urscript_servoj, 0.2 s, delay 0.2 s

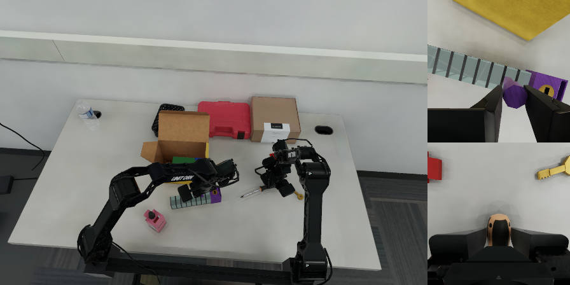R joints 6 143 80 -27 0 -114, 393 -298 33, 0 0 -100, -87 -49 0, 32. L joints -55 128 86 -48 -14 -85, 269 23 171, 22 12 -97, 51 -86 1, 19. Camera -138 -41 1136, 55 3 -84, 9 -100 2
servoj([0.1014, 2.5019, 1.3953, -0.4661, 0.0003, -1.9870]) # right
rq_move(152) # right
servoj([-0.9626, 2.2323, 1.5026, -0.8343, -0.2482, -1.4907]) # left
rq_move(194) # left

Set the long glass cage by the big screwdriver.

rq_move(255) # right
servoj([-1.0344, 2.3880, 1.7101, -0.9445, -0.2506, -1.7064]) # left
rq_move(255) # left
